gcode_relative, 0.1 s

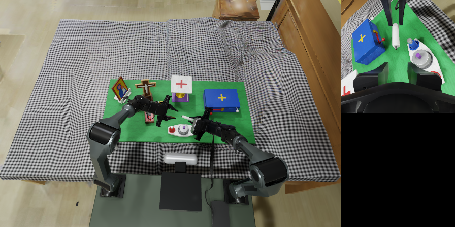R 322 -74 441, 54 63 -56, -82 26 -51, 12. L 352 12 432, 13 -76 -63, -80 29 -53, 33. Camera -138 21 1347, 47 1 -88, 5 -100 2

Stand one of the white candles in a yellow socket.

T1 G91 G1 X0.0 Y0.0 Z0.0 A0.0 B0.0 C0.0 S4.8
T2 G91 G1 X-0.5 Y-2.5 Z-0.1 A-0.4 B0.3 C0.1 S32.9
